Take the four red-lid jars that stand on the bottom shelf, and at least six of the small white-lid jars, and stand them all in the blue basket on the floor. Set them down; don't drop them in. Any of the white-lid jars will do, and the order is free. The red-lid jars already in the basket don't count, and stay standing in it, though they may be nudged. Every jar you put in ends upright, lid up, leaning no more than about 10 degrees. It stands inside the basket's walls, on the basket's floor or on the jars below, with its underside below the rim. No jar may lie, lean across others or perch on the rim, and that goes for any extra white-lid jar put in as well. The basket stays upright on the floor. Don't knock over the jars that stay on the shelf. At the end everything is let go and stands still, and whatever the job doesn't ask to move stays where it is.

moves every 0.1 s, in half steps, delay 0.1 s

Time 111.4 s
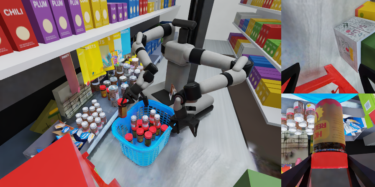C535 R473624406430571494497489401050e498563495 L555642364530588463565453440090e615571403

hold
hold
hold
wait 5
R501532498503496499490e502512494
R505612496508486498490e506544480
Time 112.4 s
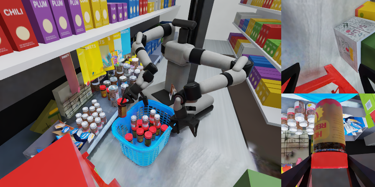C535 R472624406430571495496489401050e498565495 L555642364530588463565453440090e615571403

R512700496516472498490e514578464
R538744501521462494490e524598456
R555706496514462493490e531588461
R548620486503472495490e528556473
R527544484498486499490e514522486
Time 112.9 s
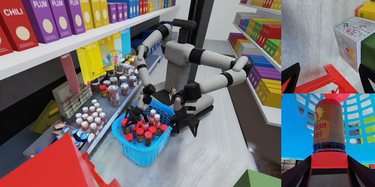C535 R476668407433573487520501402050e502580489 L555642364530588463565453440090e615571403

R508506491
hold
hold
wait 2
R501498496
R502500497
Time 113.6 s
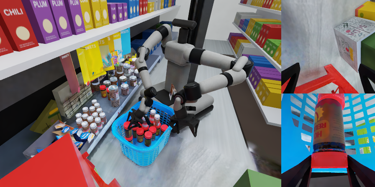C535 R478671406434574485523501403050e503583487 L555642364530588463565453440090e615571403

hold
hold
hold
R500500500500500500519
R500500500500500500519
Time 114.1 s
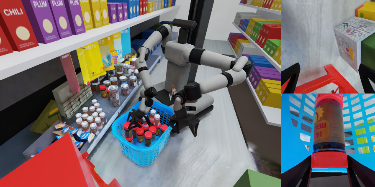C535 R478671405434574484524500403051e503583487 L555642364530588463565453440090e615571403

R500500500500500500517
hold
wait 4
R504502501501500498500
R504500501503502495500
R504498501504502493500
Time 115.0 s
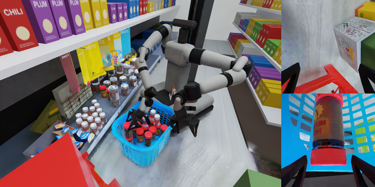C535 R478671405434574484524500403067e503582487 L555642364530588463565453440090e615571403

R505494503504502491500
R505488503504502491500
R508484503506502487500
R508484506507502486500
R511476505507502483500
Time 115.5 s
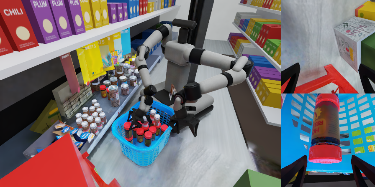C535 R481669404441579486524501403067e503580487 L555642364530588463565453440090e615571403

R514474504508502481500
R516462501508500481500
R522456500506498480500
R527442496506496477500
R528434494504494476500
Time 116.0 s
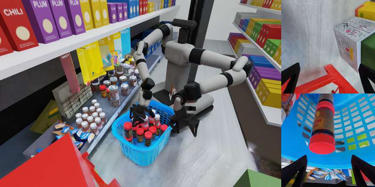C535 R486660404455589490526502403067e501574489 L555642364530588463565453440090e615571403

R530422491503490478500
R533420493503488478500
R519448496502494487500
R503480502
R499504509
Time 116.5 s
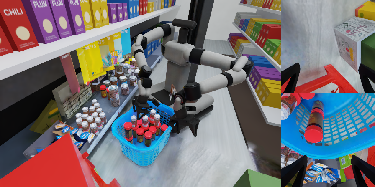C535 R493644400471595487532497405067e499566492 L555642364530588463565453440090e615571403

R499504509
R499504509
R499504509
R499504509
R499504509
R500504507
R502502504
hold
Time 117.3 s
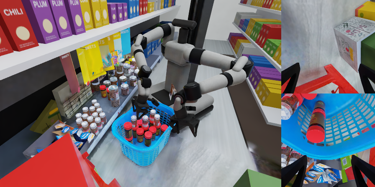C535 R493645401471595488532498405067e499566493 L555642364530588463565453440090e615571403

hold
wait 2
R501504503499500497500e497502505
R504514512498502489500e488506514
R507526522494506477500e477514528
R507536533490512465500e467522543
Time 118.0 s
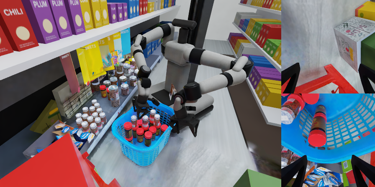C535 R494647403476596488531496405067e497567495 L555642364530588463565453440090e615571403

R510542543488516453500e460528557
R513542549483522446500e455534571
R516538556479530441500e455540585
R516528559477538434500e458544599
R509516559473546432500e464544608
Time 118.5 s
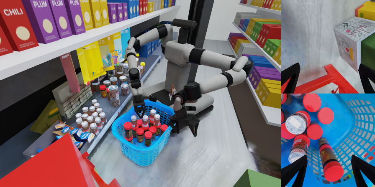C535 R500658416518596477507475403067e488575511 L555642364530588463565453440090e615571403

R498504561473554432500e475542618
R487496566473562432500e485540624
R469490568474570435500e497534628
R453490574478576440500e508526628
R436490582483582446500e521514624
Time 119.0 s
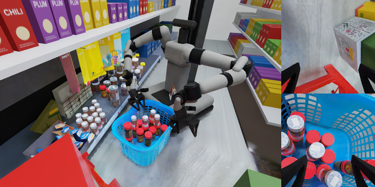C535 R500658432547564439443470424067e484584540 L555642364530588463565453440090e615571403

R424492589487584451500e529504618
R414500601494586455500e536492608
R411510612501586460500e541484597
R416518619504584464500e543476587
R424522622510578471500e542470571
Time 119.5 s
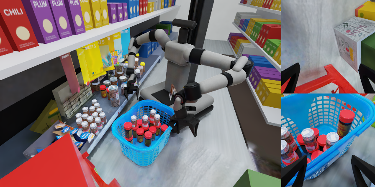C535 R484657456513544411401502487067e491584567 L555642364530588463565453440090e615571403

R435526623514570476500e541464558
R447524616513562480500e535464545
R459522605514554483500e530466534
R470518588515544488500e524470526
R478512565512532493500e516478516
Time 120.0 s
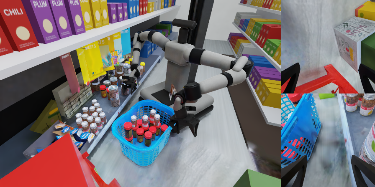C535 R472663484475555420411521541067e500576579 L555642364530588463565453440090e615571403

R483504539507518497500e509486508
R489500517503508499500e505494503
R492498504
R491496499
R491496499
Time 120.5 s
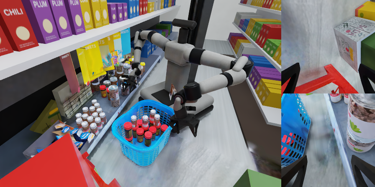C535 R471665491469559425417522552067e502573581 L555642364530588463565453440090e615571403

R491498499
R491498499
R491498499
R491496499
R490496501
R494498501
R496498499
R496498499
R496498499
R496498499
R496498499
R496498499
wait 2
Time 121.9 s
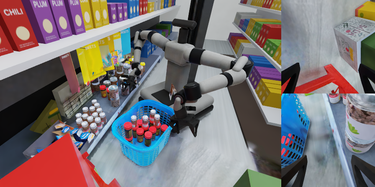C535 R470664491468558425417521552067e502573581 L555642364530588463565453440090e615571403

hold
R462512525507508504500e498500499
R383530585521528516500e497500498
R320536644531544525500e494500498
R349520630525538524500e496500499
R435508565511518509500e498500499
R494508516
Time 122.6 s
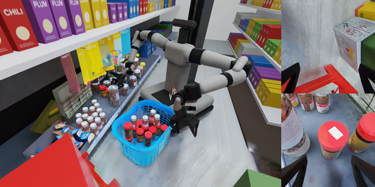C535 R441668513443561446431499572067e501573581 L555642364530588463565453440090e615571403

R506506502
R504504498
R504504498
R506504499
R506504499
R504504501
R506504499
R506504499
R506504499
R506504499
R506504499
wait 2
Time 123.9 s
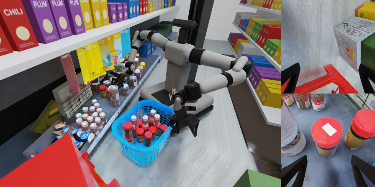C535 R441669514442562447432499573067e501573581 L555642364530588463565453440090e615571403

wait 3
R496502495
R492504490
R482504481
R476502479502498501500
R478498483
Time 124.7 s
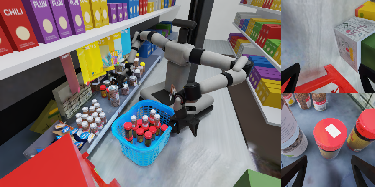C535 R440670511443562446432500573067e500575580 L555642364530588463565453440090e615571403

R483498489
R485502490
R481498489501500503500
R482496491
R487500494
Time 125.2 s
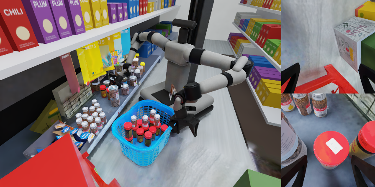C535 R436669507443561446431500572067e498577579 L555642364530588463565453440090e615571403

R487500494
R486500496
R485498497
R488498497
R491498499
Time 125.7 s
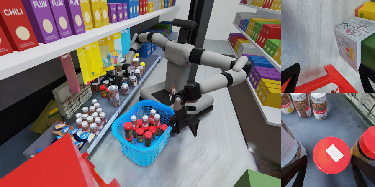C535 R434669506442561445431500572067e497579578 L555642364530588463565453440090e615571403

R494500501
R493500503
R493500503
R493498503
R494498506
R494498506
R494498506
R494498506
R495498504
R495500504
hold
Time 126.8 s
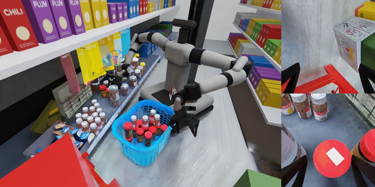C535 R434669505443561445431500572067e497579578 L555642364530588463565453440090e615571403

hold
R498500503
hold
R499500502500498500460
R499500502500498500460
R499500502500498500460
R500500500500500500460
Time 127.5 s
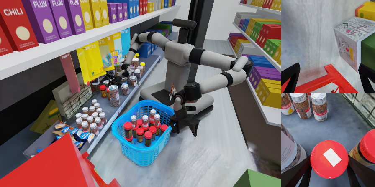C535 R433669505443561445431500572051e497579578 L555642364530588463565453440090e615571403

R500500500500500500460
R500502500500500500460
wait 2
R502496501501496503490
R504494501502492504490
R514490497503484507490
R520486499503480509490
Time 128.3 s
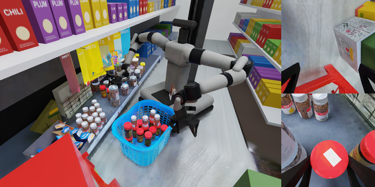C535 R434669505444561444428498570051e498578578 L555642364530588463565453440090e615571403

R529478496507472512490
R536472493506464513490
R539470492507462514490
R542474499507464514490
R554480495506464509490
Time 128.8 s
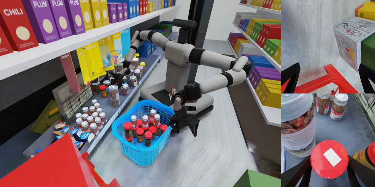C535 R441666505454561435414487549051e500573580 L555642364530588463565453440090e615571403

R560482492504464505490
R567490479499472494490
R569496469493482486490
R572502461490486479490
R568498459490486479490
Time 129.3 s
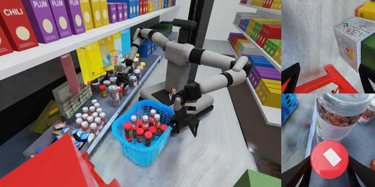C535 R457665502473563427404491528051e503569582 L555642364530588463565453440090e615571403

R564492454489488481490
R559490455489488483490
R536470435491488492490
R518450408490488501490
R513428386487486506490
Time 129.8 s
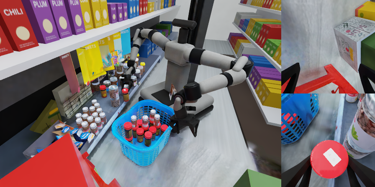C535 R469663492488561422402504519051e502570581 L555642364530588463565453440090e615571403

R509418386486486507490
R517420398487484508490
R522420402489484509490
R530418405490484508490
R533412407490482508490
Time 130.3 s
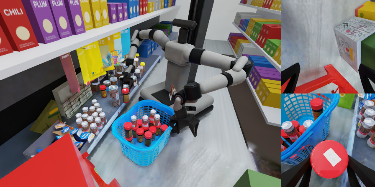C535 R472647468495555416400501506051e498572577 L555642364530588463565453440090e615571403

R542410412491482511490
R548410417491482511490
R557410422492480512490e481482463
R559408426491478513490e482474462
R535438454493486510490
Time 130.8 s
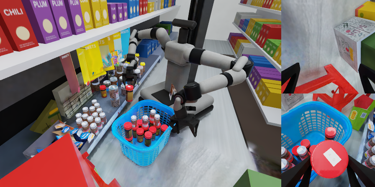C535 R482627449504550414401493491051e493571571 L555642364530588463565453440090e615571403

R517476482498496503490
R507498497
R506498499
R506496499
R506496499
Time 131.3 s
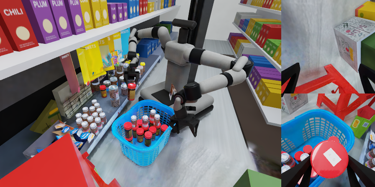C535 R485623445506549413401490488051e491571566 L555642364530588463565453440090e615571403

R506496499
R506496499
R504496498
R504496498
R504496498
R503498499
R503496499
R509506494500496500490e496508495
R530528477501488498490e483530479
R560558453501478496490e469562456
R588580433502468494490e463592432
R611588423501462491490e468610418
R629582418499462490490e481618410
R632566417497464491490e496614408
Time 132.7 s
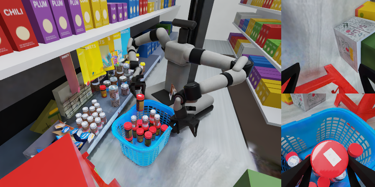C535 R502638431525550417406494467051e486587555 L555642364530588463565453440090e615571403

R626546426494468491490e508602416
R605528440493476493490e514578432
R569516462495486497490e513548456
R530506484498494499490e506522480
R509502497
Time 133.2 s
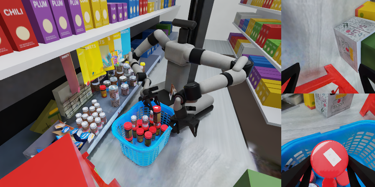C535 R525648417544545422413498450051e486606539 L555642364530588463565453440090e615571403

hold
hold
hold
R488550499509506504490e506514492
R467640509528522512490e516538479
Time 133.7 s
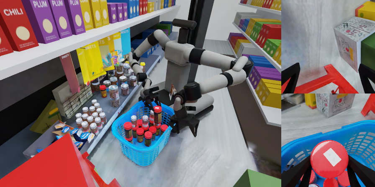C535 R525649417544546423414498450051e487607538 L555642364530588463565453440090e615571403

R465670520536526514490e523546477
R494602520523512506490e515530488
R508514498
R504498498
hold
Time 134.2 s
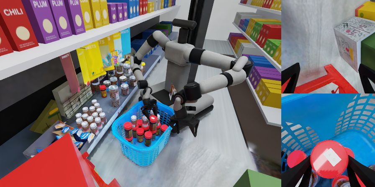C535 R520671420531561427408500460051e490613535 L555642364530588463565453440090e615571403

hold
R502502501500500500518
R502502501500500500518
R500502500500500500517
hold
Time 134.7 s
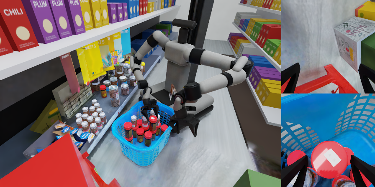C535 R520671420531561427408500460066e490613535 L555642364530588463565453440090e615571403

hold
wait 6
R499498502499498502500e499498502
R496492509499492504500e494490508
R494484520499484509500e491480518
R489474531500476514500e487468527
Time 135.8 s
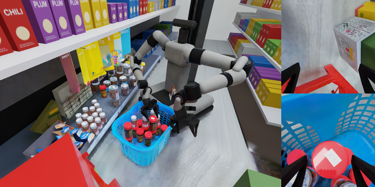C535 R520671420533562429410498457067e489612536 L555642364530588463565453440090e615571403

R481472543502468518500e484458535
R472468553506464523500e483450539
R463464562508464527500e484442545
R461464573512462532500e488436547
R453466584518462534500e491432549
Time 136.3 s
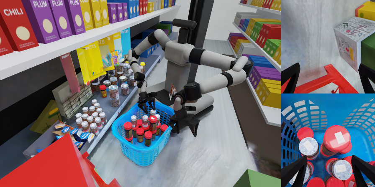C535 R516664433540572443429485431067e486602544 L555642364530588463565453440090e615571403

R446464589523464537500e496430550
R439462592525468538500e501430549
R439460592528472538500e505432547
R437460590529476536500e509436544
R440456583527482535500e512442539
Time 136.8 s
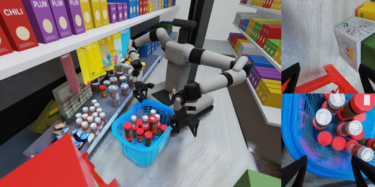C535 R503656455527592472458485410067e485586555 L555642364530588463565453440090e615571403

R448456574525486531500e513448535
R456460562521490526500e513456528
R466468547516494520500e512468522
R480480530511496512500e507480514
R494490513505498503500e504492505
